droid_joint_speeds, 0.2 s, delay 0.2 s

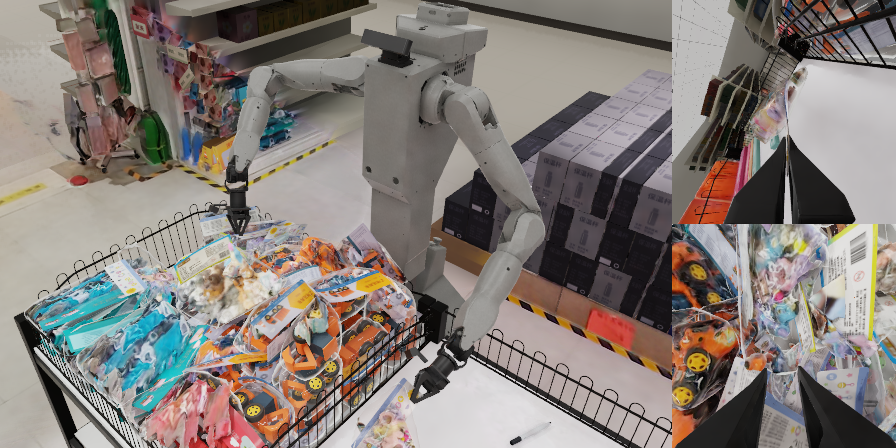R joints -44 -76 74 105 -134 -25 -32, 505 -353 257, 32 29 -90, -31 -87 -39, 35. L joints 0 43 -15 -68 -13 -12 -6, 632 518 173, 97 -5 -25, -24 -53 -81, 2. Camera 1569 1067 1482, -62 -55 -56, -67 75 0

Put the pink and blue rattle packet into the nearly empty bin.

[0.02, 0.00, 0.00, 0.00, 0.00, 0.02, 0.01, 0.60, 0.11, -0.10, -0.07, 0.30, -0.09, -0.18, -0.09, 1.00]
